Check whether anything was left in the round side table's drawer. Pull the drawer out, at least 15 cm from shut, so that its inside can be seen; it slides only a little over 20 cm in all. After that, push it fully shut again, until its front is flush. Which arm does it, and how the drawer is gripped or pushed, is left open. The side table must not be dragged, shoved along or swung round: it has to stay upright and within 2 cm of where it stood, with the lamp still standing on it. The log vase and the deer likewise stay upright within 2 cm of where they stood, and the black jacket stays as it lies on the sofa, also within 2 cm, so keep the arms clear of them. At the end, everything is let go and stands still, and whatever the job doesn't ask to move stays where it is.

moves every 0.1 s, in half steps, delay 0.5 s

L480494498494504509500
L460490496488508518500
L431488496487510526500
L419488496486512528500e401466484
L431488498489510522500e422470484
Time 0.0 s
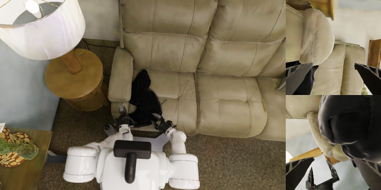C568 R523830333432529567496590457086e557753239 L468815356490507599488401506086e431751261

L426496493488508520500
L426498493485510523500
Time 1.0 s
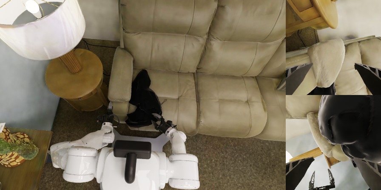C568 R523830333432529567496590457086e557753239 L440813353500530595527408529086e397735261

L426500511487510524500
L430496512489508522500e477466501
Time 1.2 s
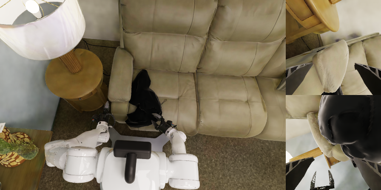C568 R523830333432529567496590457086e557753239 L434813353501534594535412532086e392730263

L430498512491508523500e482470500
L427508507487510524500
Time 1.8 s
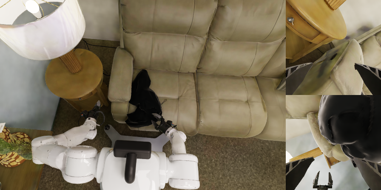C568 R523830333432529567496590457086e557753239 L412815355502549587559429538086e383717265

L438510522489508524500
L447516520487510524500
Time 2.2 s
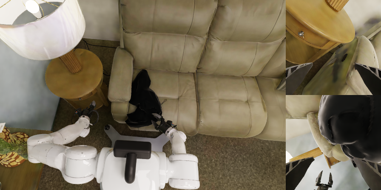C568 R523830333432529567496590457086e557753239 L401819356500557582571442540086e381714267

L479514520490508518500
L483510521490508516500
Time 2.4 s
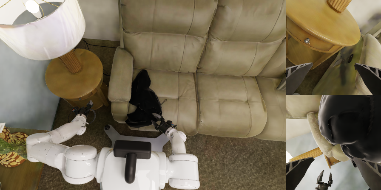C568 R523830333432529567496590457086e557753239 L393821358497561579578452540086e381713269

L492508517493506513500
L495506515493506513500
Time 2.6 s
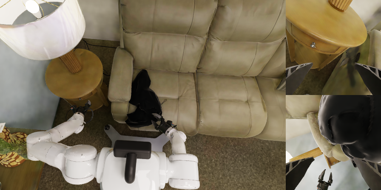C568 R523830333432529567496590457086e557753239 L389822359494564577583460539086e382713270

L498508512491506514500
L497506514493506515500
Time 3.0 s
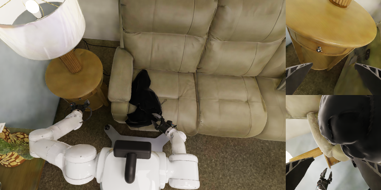C568 R523830333432529567496590457086e557753239 L385824362491568573588471538086e383713273

L502502511494504511500
L498504508490506516500
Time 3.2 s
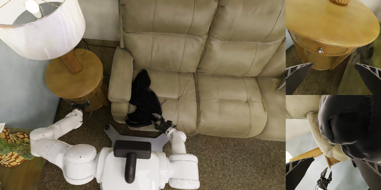C568 R523830333432529567496590457086e557753239 L385826363488570570591479536086e384714275

L504502509494506509500
L504498509
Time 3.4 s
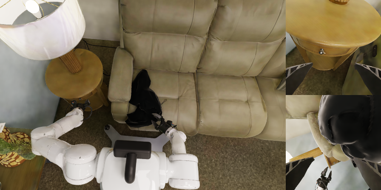C568 R523830333432529567496590457086e557753239 L384827363487571569592484535086e385714276

hold
hold
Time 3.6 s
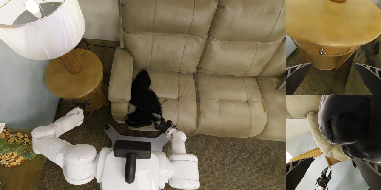C568 R523830333432529567496590457086e557753239 L384827363484573566594490533086e385714277

hold
hold
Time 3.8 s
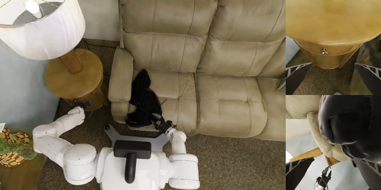C568 R523830333432529567496590457086e557753239 L384827364483574565594493532086e386714278

L498516520502500500500
L495530536504498501500
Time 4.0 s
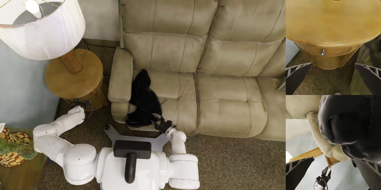C568 R523830333432529567496590457086e557753239 L384827365484574566594493532086e386715278

L502526531
L507526524
L503524523502498498500
L501522523
L505520515
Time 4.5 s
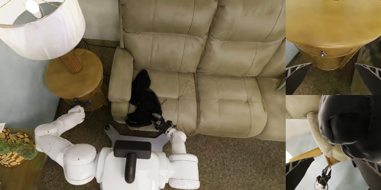C568 R523830333432529567496590457086e557753239 L383830368483573567594493532086e389717280

L505514507
L503510507
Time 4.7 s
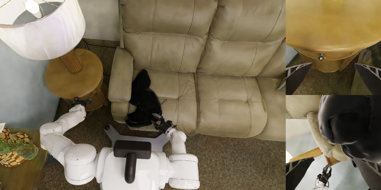C568 R523830333432529567496590457086e557753239 L383832371483572567594493533086e393721282

L500510508502498500500
L500510508
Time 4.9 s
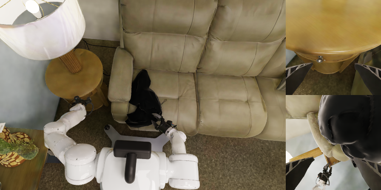C568 R523830333432529567496590457086e557753239 L383834373482572568594492533086e395722283

L505512507
L501510504
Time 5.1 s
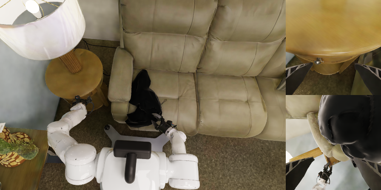C568 R523830333432529567496590457086e557753239 L383835374482572567594492533086e397724285

L501508504
L501508504
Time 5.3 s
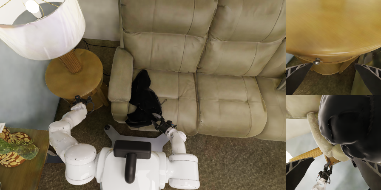C568 R523830333432529567496590457086e557753239 L383836375482571568594492533086e399725285

L502506502
hold
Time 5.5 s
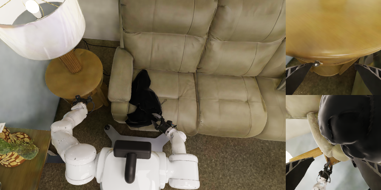C568 R523830333432529567496590457086e557753239 L383837376482571568594492533086e401727286

hold
hold
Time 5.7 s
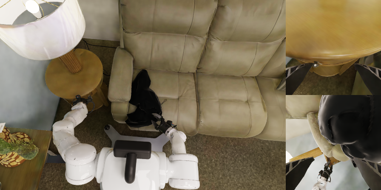C568 R523830333432529567496590457086e557753239 L383837377482571568594492533086e402727286

hold
L499506504
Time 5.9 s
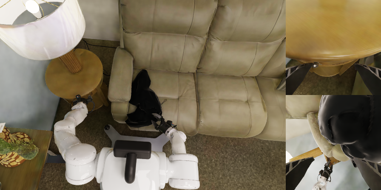C568 R523830333432529567496590457086e557753239 L383838377482571568594492533086e403728287

L498510510
L500512512
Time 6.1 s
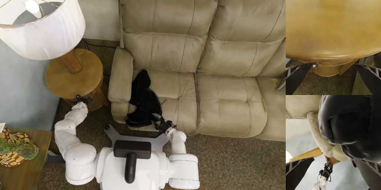C568 R523830333432529567496590457086e557753239 L383838377482571568594492534086e404728287

L502512513
L504508511
L505506507
L505504505
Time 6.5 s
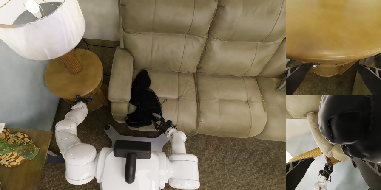C568 R523830333432529567496590457086e557753239 L382839378482571568594492534086e406730288

L504504503
L504504501
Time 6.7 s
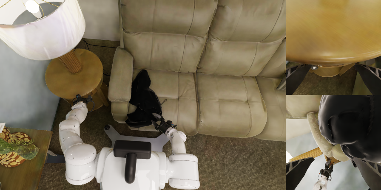C568 R523830333432529567496590457086e557753239 L382840379482571568594492534086e410732289

L504504499
L503504495
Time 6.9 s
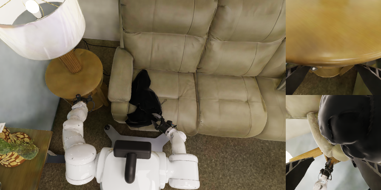C568 R523830333432529567496590457086e557753239 L382841379482571568594492534086e413733290

L502504492
L501502486
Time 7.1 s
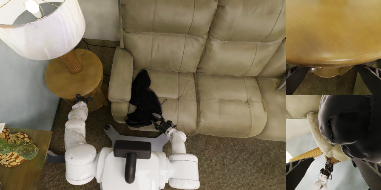C568 R523830333432529567496590457086e557753239 L382841380482571568594492534086e415734290

L500502480
L499500473
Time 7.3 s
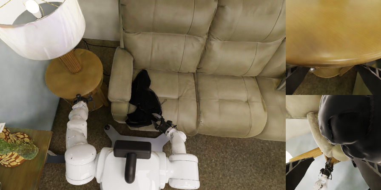C568 R523830333432529567496590457086e557753239 L382841380482571568594492534086e416734290

L495500473
L496500479
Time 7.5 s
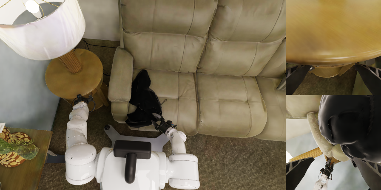C568 R523830333432529567496590457086e557753239 L383842379482571568594492533086e414734290

L495500483
L499500485
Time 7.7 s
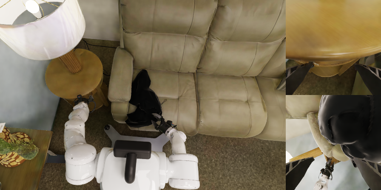C568 R523830333432529567496590457086e557753239 L384842378482571568594491534086e411733288

L499500484
L499500484
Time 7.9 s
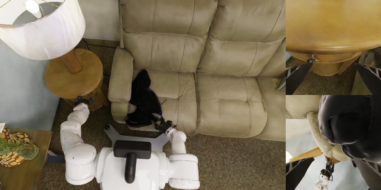C568 R523830333432529567496590457086e557753239 L385842375482571568594491534086e407731286

L498500487
L498500489
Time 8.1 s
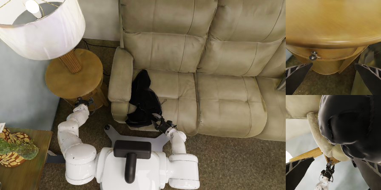C568 R523830333432529567496590457086e557753239 L385842374482571568594492534086e405730286

L498500487
L498500489
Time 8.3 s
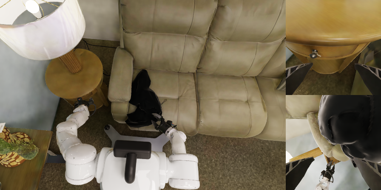C568 R523830333432529567496590457086e557753239 L385842372482571568594491534086e403730285

L497500495
L496498499
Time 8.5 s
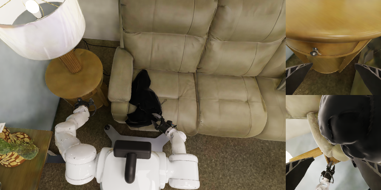C568 R523830333432529567496590457086e557753239 L385842371482571568594492534086e402729284

hold
hold
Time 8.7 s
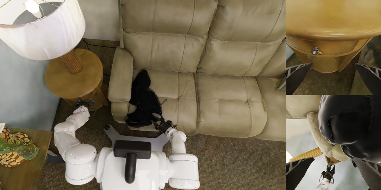C568 R523830333432529567496590457086e557753239 L386842371482571568594491534086e402729284

hold
hold
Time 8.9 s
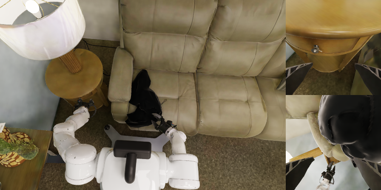C568 R523830333432529567496590457086e557753239 L385842370482571568594492534086e401729283

L493492513
L488484526
L488482536
L495486536
L498492530
L502494521
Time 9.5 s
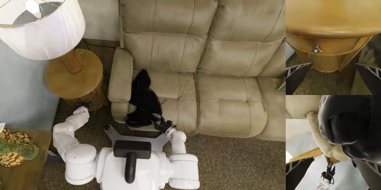C568 R523830333432529567496590457086e557753239 L385842370482571568594492534086e401729284

L503500517
L501504515
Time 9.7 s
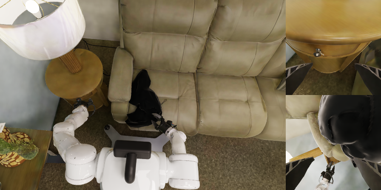C568 R523830333432529567496590457086e557753239 L383840374481571567594493534086e402729285

L501504515
L503504513
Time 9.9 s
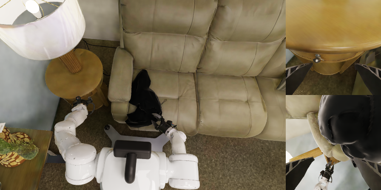C568 R523830333432529567496590457086e557753239 L382839376481571568594493534086e404729286

L503506513
L504506511
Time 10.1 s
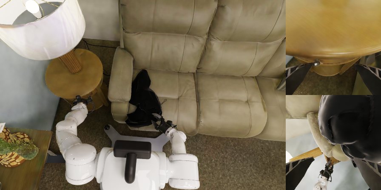C568 R523830333432529567496590457086e557753239 L382839377482571568594493533086e405730287

L509506508
L509504504
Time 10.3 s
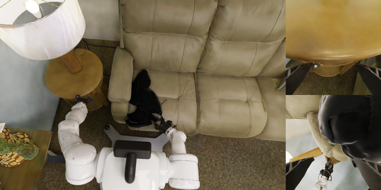C568 R523830333432529567496590457086e557753239 L381840378481571568594493534086e408731288

L508504502e512506500
L506502501
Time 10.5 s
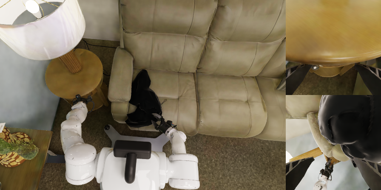C568 R523830333432529567496590457086e557753239 L381841379481571568594493534086e412733289

L504502499
L505502497
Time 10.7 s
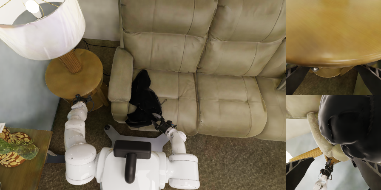C568 R523830333432529567496590457086e557753239 L381841379481571568594493534086e416734290

hold
L495500497e506502501
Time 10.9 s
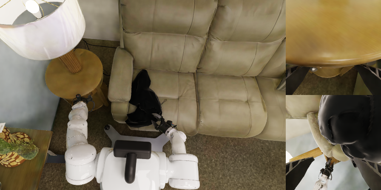C568 R523830333432529567496590457086e557753239 L381841380481571568594492534086e417734290

L498502500e512504502
Le512504502
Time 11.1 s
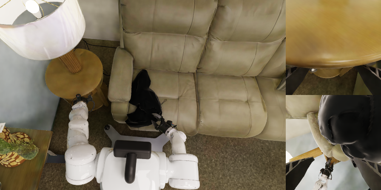C568 R523830333432529567496590457086e557753239 L383841380482571568594492534086e417734290

L506502501
L506500501
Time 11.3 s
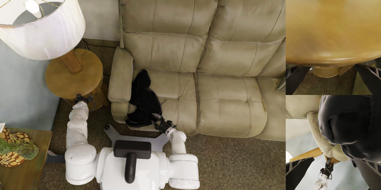C568 R523830333432529567496590457086e557753239 L382841379482571568594492534086e416734290

hold
hold
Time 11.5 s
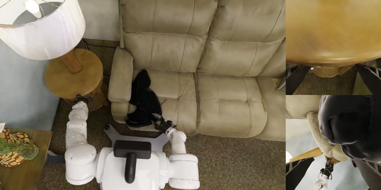C568 R523830333432529567496590457086e557753239 L381841379481571568594492534086e417734290

hold
hold
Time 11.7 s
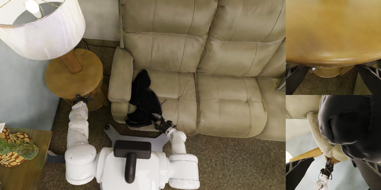C568 R523830333432529567496590457086e557753239 L382842379481571568594492534086e417735290

L502500500
L502502498
